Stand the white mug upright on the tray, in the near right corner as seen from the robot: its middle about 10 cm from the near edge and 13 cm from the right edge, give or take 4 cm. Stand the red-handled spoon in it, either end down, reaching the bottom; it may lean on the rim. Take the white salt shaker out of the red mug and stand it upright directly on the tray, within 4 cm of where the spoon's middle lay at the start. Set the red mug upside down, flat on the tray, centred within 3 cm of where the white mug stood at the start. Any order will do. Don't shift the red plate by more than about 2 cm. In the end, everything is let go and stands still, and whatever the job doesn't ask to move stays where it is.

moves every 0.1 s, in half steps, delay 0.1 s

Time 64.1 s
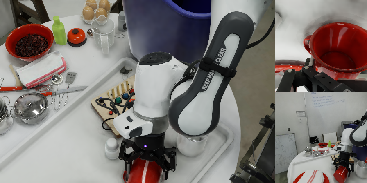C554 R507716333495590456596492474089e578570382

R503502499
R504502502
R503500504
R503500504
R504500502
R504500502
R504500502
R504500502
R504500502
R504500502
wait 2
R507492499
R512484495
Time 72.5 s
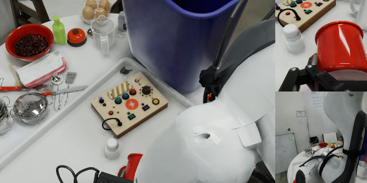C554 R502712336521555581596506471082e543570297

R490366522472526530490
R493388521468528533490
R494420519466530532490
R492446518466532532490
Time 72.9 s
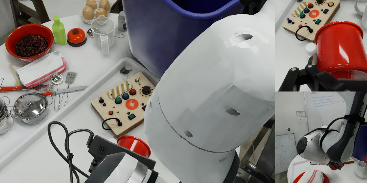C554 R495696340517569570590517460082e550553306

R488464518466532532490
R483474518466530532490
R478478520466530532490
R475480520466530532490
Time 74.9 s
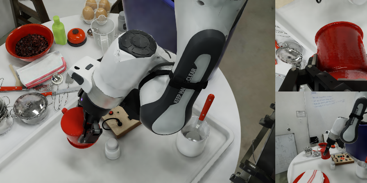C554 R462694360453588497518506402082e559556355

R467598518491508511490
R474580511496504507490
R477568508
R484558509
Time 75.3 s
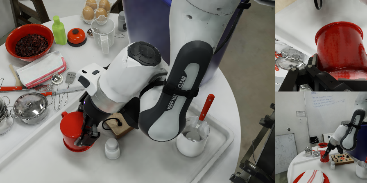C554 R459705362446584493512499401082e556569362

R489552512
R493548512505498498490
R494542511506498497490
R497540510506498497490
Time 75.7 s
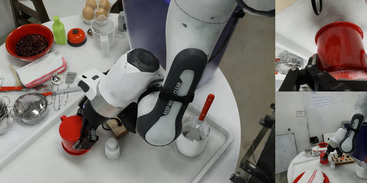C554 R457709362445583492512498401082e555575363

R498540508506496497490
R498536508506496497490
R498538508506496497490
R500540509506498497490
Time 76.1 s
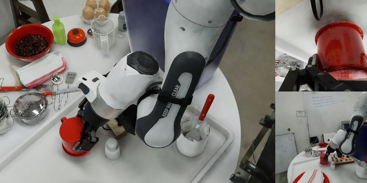C554 R457712362445583492512498401082e555577364

R501536507506498497490
R501532507506496497490
R501528507507496495490
R500524509507496495490
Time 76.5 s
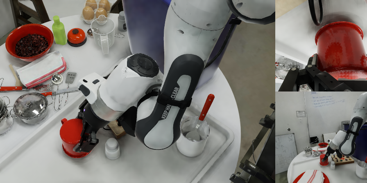C554 R457714362445583492511498401082e554579364

R501522507507496495490
R502522508507496495490
R503524506507496495490
R503524506507496495490
R503524506507498495490
R503524506507498495490
R503524506507498495490
R503524506507496495490
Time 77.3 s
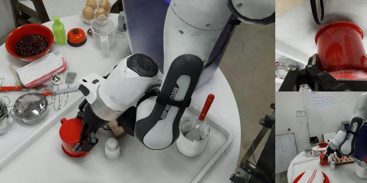C554 R457714363445583492511498401082e554579364

R503524506507496495490
R503522506506498497490
R502518508505498496490
R502516508505498496490
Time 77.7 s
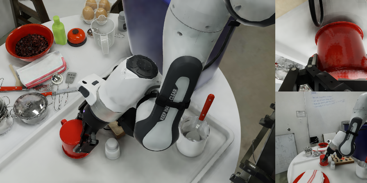C554 R457714362445583492512499401082e554579364

R502516508505498496490
R502516508505498496490
R503516506505498496490
R503516506505498496490
R503516506505498496490
R503514506505498496490
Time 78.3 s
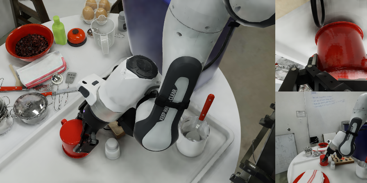C554 R457715363445583493512499401082e554580364

R502512505
R502512505
R503510504
R503512504
R504512505
R503512506
R503512506
R503510506
R504510505
R504510505
R504510505504500497514
R504510505504500497507
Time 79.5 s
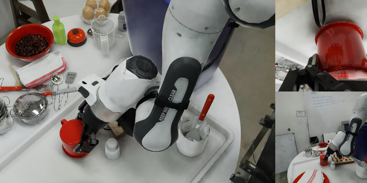C554 R457715363445583493512500401082e553580363

R503510504504498497507
R503510504
R504510505
R505512503
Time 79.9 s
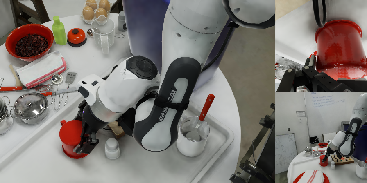C554 R456715363445583493512500401089e553580363

R505512503
R505512503
R505512503
R505512503
R505512503
R506506501
R506496501
R508488502
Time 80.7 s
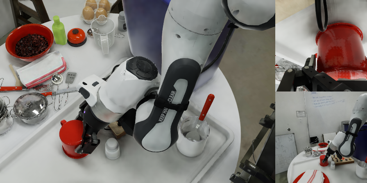C554 R457716363446584494513501401089e553580363

R512482502
R514478503
R517472502
R521468503
R525466500
R532458500
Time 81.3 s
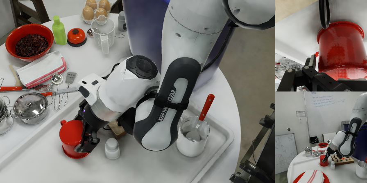C554 R457715364446584494513502401089e553579363

R539452499
R546436500
R550424500
R551406498
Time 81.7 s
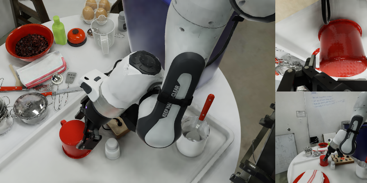C554 R459711365445584495513502401089e555575363

R551392494
R547398489
R545412488497500494500
R542440486497500494500
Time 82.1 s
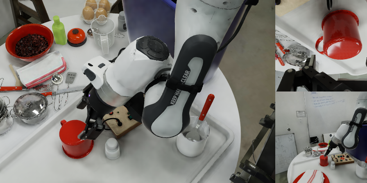C554 R461699366444583495512503401089e559565363

R537464486497500494500
R533478486497500494500
R528486486497500494500
R525488488497500494500
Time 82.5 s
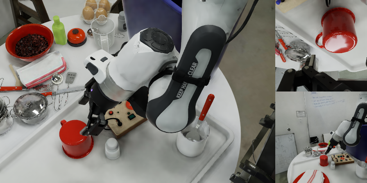C554 R463695366445583495513503401089e561560362

R522486489496500495500
R521486491496500495500
R521486491496500495500
R521486491496500495500
R521486491497500494500
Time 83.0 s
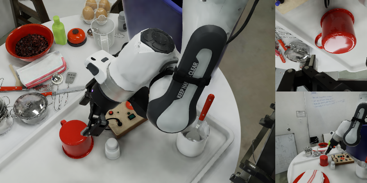C554 R464695366445583495513503401089e562560363

R521486491497500494500
R519486490
R518484492
R518484492
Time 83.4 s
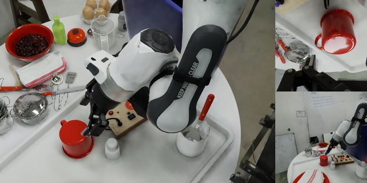C554 R464695365445583495513502401089e562560363

R518484492
R518484492
R518484492
R517484494
R515488494
R511492497
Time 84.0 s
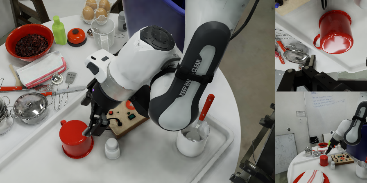C554 R465693365446584494513501401089e563558363

R506498497
R504500497
hold
hold
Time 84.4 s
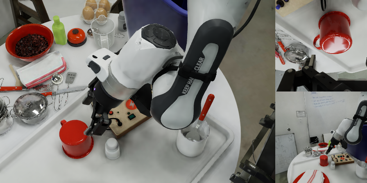C554 R466693365447585494513501401089e564557363

hold
hold
hold
hold
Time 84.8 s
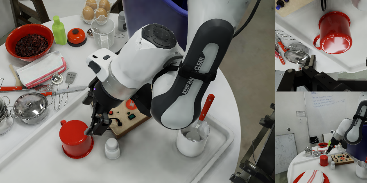C554 R466693365447585494513501401089e564557363

done
